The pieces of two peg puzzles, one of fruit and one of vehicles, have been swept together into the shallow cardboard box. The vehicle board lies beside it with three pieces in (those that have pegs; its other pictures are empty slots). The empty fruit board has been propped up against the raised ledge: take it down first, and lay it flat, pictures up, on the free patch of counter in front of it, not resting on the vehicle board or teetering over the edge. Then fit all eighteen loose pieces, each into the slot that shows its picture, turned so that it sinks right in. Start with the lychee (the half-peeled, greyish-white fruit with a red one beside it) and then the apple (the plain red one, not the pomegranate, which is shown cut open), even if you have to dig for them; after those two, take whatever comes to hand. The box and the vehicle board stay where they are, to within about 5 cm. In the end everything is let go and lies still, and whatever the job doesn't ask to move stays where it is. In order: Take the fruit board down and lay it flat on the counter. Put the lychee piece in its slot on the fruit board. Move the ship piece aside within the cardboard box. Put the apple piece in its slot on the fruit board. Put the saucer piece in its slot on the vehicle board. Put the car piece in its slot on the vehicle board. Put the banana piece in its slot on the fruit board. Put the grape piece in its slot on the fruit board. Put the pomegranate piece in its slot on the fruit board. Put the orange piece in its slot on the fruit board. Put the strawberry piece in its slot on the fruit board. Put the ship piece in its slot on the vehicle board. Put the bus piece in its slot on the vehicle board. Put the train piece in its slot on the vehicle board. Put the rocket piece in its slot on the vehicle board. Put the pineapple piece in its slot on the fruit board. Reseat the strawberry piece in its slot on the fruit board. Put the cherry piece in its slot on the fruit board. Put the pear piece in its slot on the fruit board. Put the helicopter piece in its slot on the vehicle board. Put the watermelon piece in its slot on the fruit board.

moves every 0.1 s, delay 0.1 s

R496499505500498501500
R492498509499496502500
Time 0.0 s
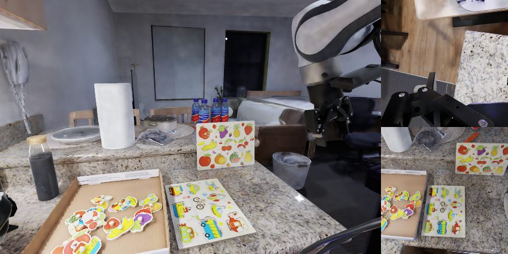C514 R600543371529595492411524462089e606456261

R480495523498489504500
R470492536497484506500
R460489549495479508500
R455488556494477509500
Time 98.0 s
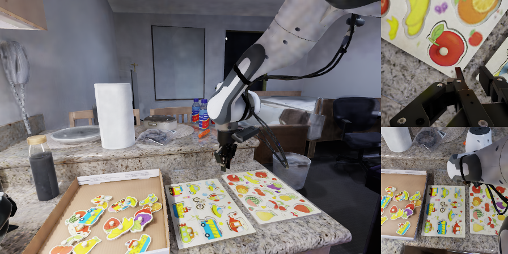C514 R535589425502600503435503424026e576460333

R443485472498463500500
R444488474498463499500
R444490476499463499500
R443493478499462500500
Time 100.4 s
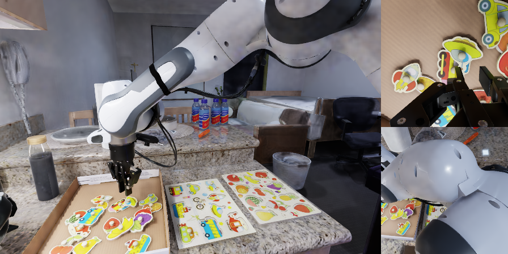C514 R448589384499600500584501446026e549478337

R496492504500497501500
R497493503
R498495503
R500498502
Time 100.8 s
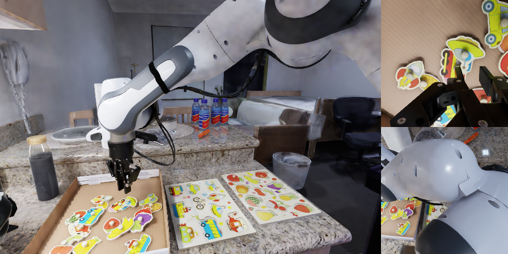C514 R447588385498600500585502448026e549478337

hold
hold
hold
hold
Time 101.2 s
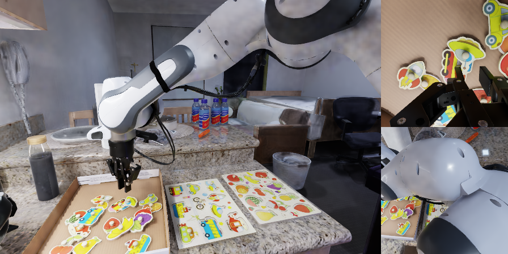C514 R447587386498600499586502448026e549478337

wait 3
R501504502499500501500
R502509504
R503520507498500503500
R503529508497500504500
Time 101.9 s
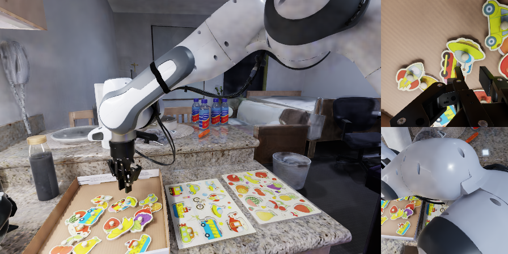C514 R447588386498600499586501448026e549479338

R501532506497500504500
R499531502498500503500
R497523498499500503500
R496515497
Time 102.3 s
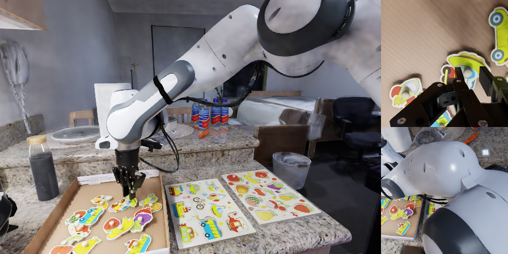C514 R449597388497600496586501448026e549482341

R496507498
R497502499
R497500499
R498500499
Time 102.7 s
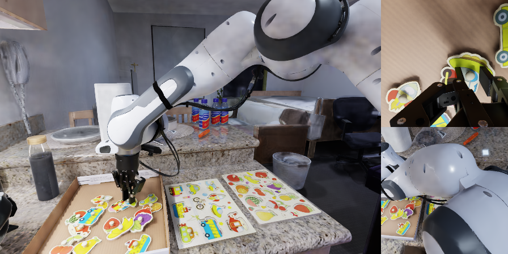C514 R448600388496600496586501448026e548484342

R498500499
hold
R501501498
R502501498
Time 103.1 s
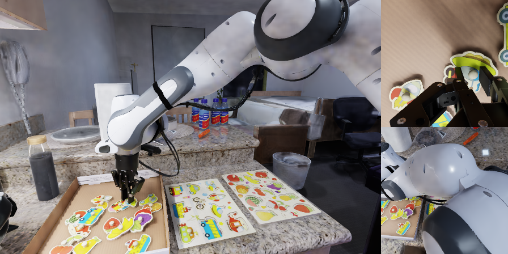C514 R447600388495600496586503448026e548484342

R502500499
R502499500
R502498500
R502498500
R502498500
R502498500
hold
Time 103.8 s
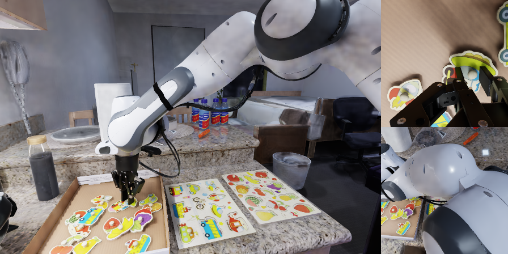C514 R447600388494600496586503449026e548483342

hold
hold
hold
hold
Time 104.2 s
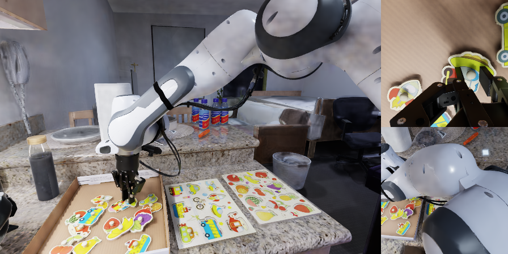C514 R448600388495600497586503449026e548483341

hold
R499501500499500500473
R499500500500500500473
R499500500500500500476
R499500500500500500487
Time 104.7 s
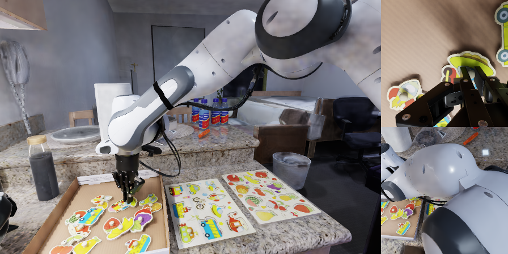C514 R448600388495600497586503448012e548483341

R499500501500500500487
R500500501500500500487
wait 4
R500497501
R500493501
R500483501
R501473501501500499490
R502465500502500496490
R504461499503500494490
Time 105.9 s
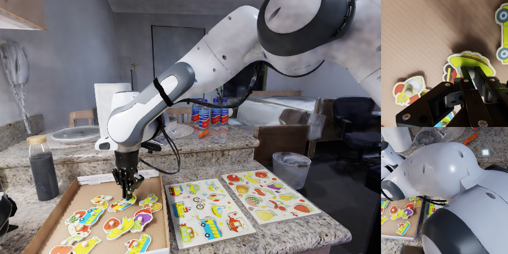C514 R447596388494600498586504448012e549481340

R503467498502500494490
R502475498502501494490
R502487500502501495490
R503495502501502496490
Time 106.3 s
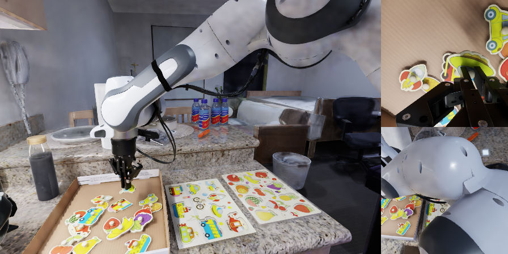C514 R447586387497600500587502450012e550478337

R503500503501502497490
R503501503501502497490
R502500503501502497490
R502500502501502497490
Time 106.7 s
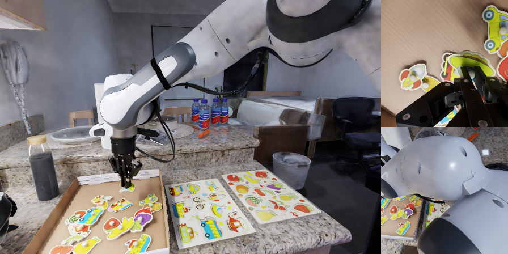C514 R448585387498600500587502450012e550477337

R501500503501502498490
R499501502
R499501502
R498502501
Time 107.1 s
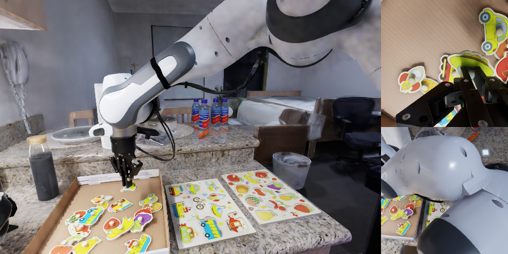C514 R449585388500600501586500449012e550477337

R498502501
R498502500
R499502500
hold
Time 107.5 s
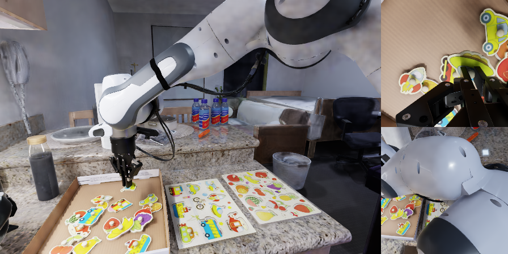C514 R448585388500600501586500448012e549478337

hold
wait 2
R503499499500504500490
R506499498500508500490
R515499498500519500490
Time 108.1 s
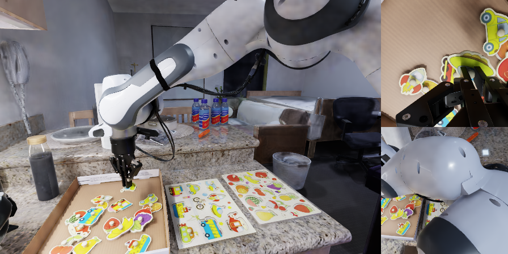C514 R448586388500600501585500447012e549478337

R524499497500529500490
R535499496500539501490
R542497494501546501490
R546495491501550502490
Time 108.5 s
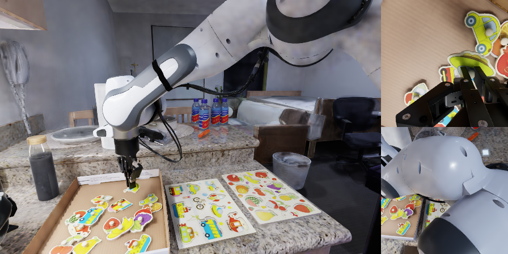C514 R452587389502600500565499424012e551476336

R548494490501552502490
R549494489501553503490
R549494489501553503490
R550495488501554503490
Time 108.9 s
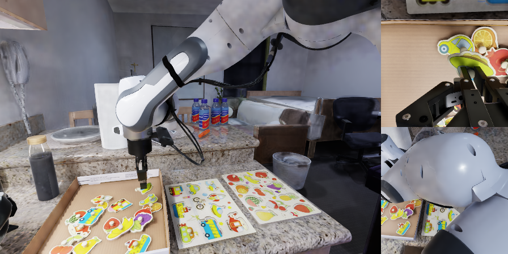C514 R463587388502600501519500402012e555470332

R550495488501554503490
R550495488501554503490
R549495488501554503490
R549495488501554503490
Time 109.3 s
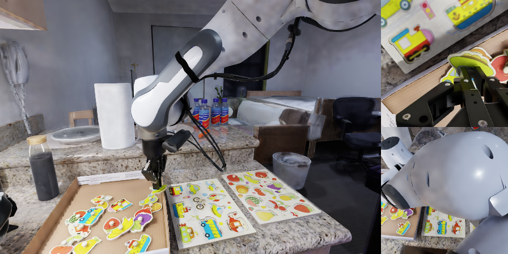C514 R474586387502600501465502406012e560464327

R549496488501554504490
R548496488501553504490
R549496488500553504490
R548496487500554504490
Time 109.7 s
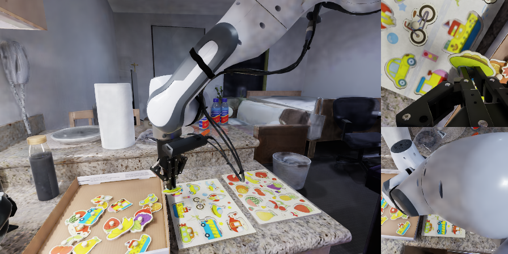C514 R486586387502600501422502438012e565460322

R548496487500554504490
R548497487501554504490
R547498486501554504490
R547499486500554504490
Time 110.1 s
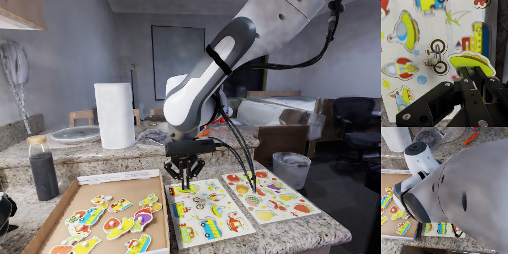C514 R498586386502600501401502487012e570456318

R547500486500554504490
R546503486500554504490
R546506486501554504490
R544511486501551504490
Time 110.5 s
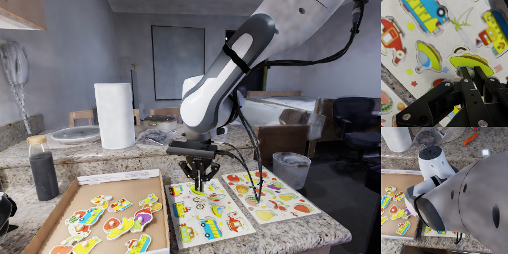C514 R509587385502600501409501541012e575453315

R542515487500548505490
R535521488500538505490
R529526490500529504490
R520524491500519503490
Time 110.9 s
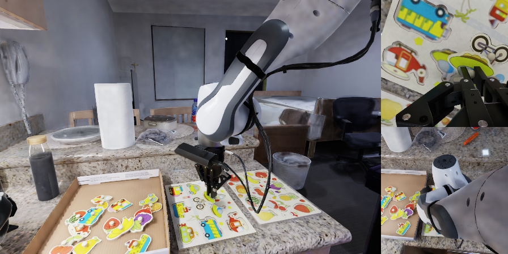C514 R519592383501600501434499576012e578452314

R513521493500511503490
R509515495500507503490
R508509496500505502490
R507505497500504502490
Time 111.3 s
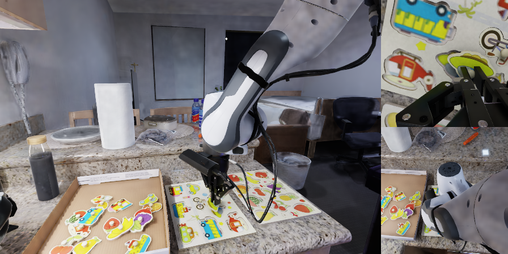C514 R521597382500600502442499582012e577453315

R507503497500503502490
R507502497500503502490
R507502497500503502490
R507502497500502502490
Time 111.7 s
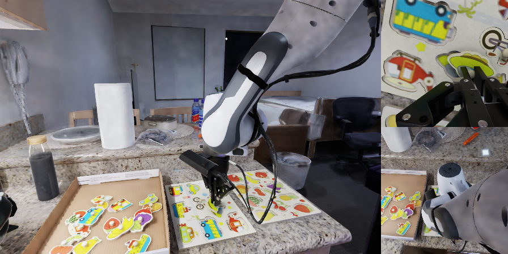C514 R522598382500600501444499583012e577453316

R506501497
R504499498
R502497498
R500496499
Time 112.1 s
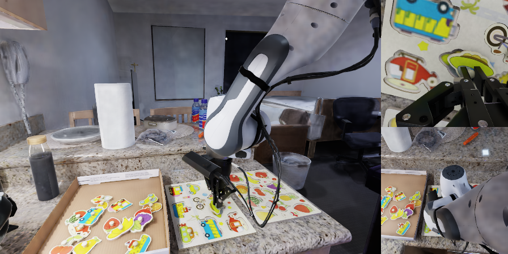C514 R523599382499600501446498584012e577453316

R500497499
R500498499
hold
hold
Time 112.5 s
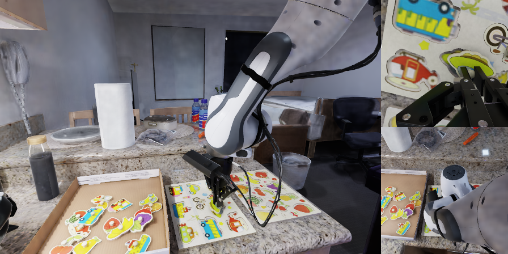C514 R523598381498600502445498583012e578453315

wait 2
R501501498499501499490
R503502495498501498490
R504502494497501497490
R504502492496501496490
R503501494497501497490
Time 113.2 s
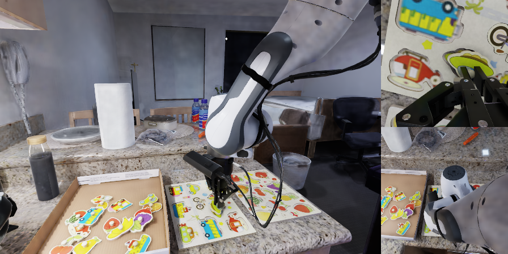C514 R524599380499600501445499583012e578453315

R501500497498501497490
R500499498
hold
hold
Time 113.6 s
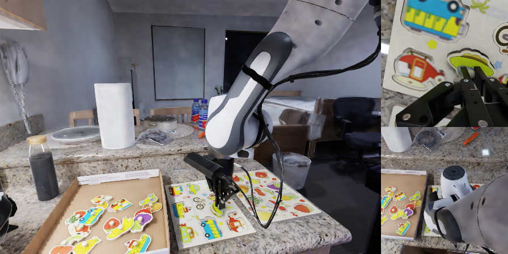C514 R525599379500600499445501583012e578453315

hold
R498499500
R497499501
R498499501
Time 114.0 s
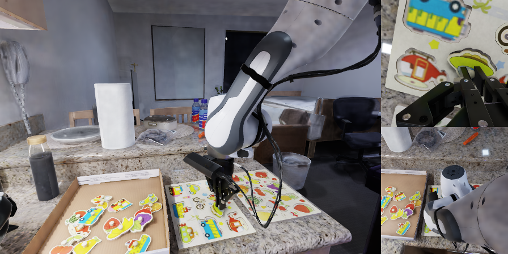C514 R525599379501600498445502584012e578453315

hold
hold
hold
hold
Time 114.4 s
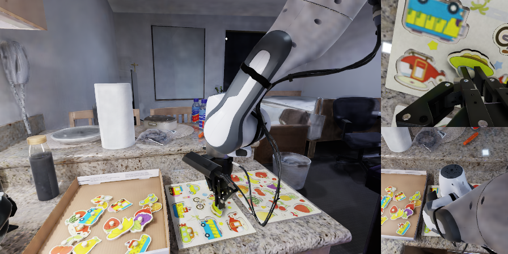C514 R524598379502600498445502584012e578453315

hold
R500502501
R499502501
R499502501
R499502501
R499502501
R499502501
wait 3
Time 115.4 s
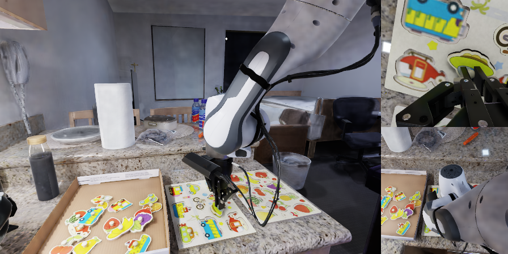C514 R524599379502600498445503584012e577453315

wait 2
R500503500499500500490
R500506500
R500506500
R499504501
R499502501
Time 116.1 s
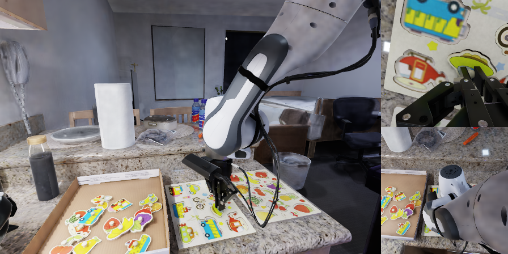C514 R524600379503600498445504584012e577453316

hold
hold
hold
hold
R499500500500500500515
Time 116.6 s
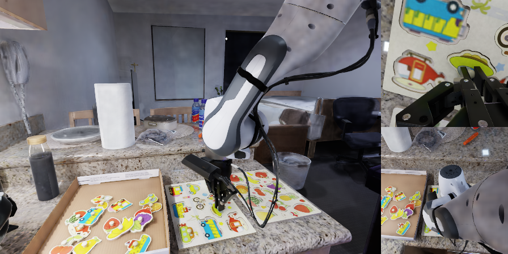C514 R524600379503600498445504584012e576453316

R499500500500500500515
R499500500500500500515
R500501500500500500506
hold
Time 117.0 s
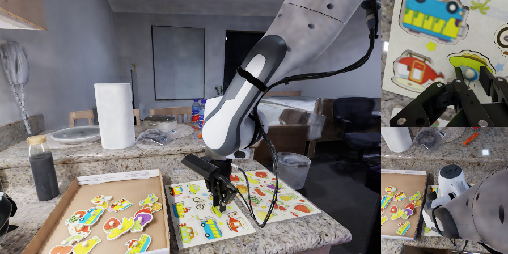C514 R524600379503600498445504584027e576453316

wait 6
R499494500
R500488500
R498478500
R497468500
R487464500499497500500
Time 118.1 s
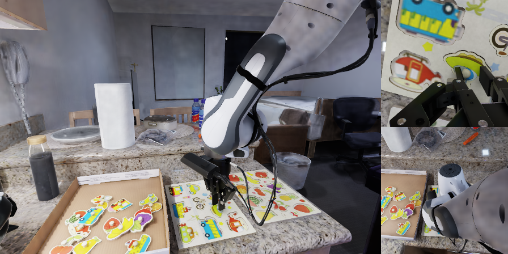C514 R523599381502600498445503584027e576453316

R478463502499495500500
R462469505499492500500
R450476508498490500500
R439485512498488500500
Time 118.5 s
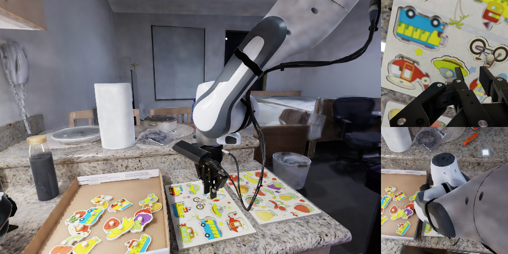C514 R515589383501600499442501581027e577453314

R431493516497486500500
R427501519497486499500
R425505521497486499500
R429507521497487499500
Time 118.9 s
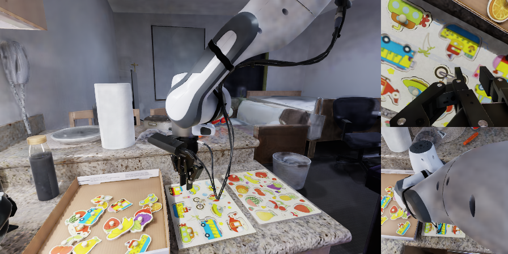C514 R494585386499600500432499573027e570456319

R434508520497487499500
R446507518497489499500
R455505516498491498500
R469503513498493498500
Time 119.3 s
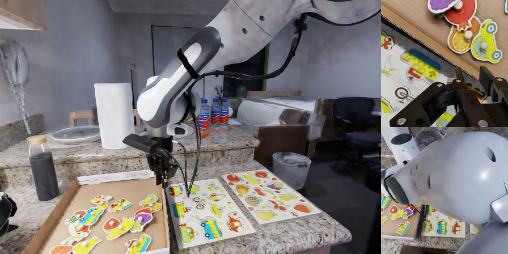C514 R475587391497600498424499565027e559464326

R478501510499494498500
R489500507499496498500
R496499504499497498500
R501498503500498497500
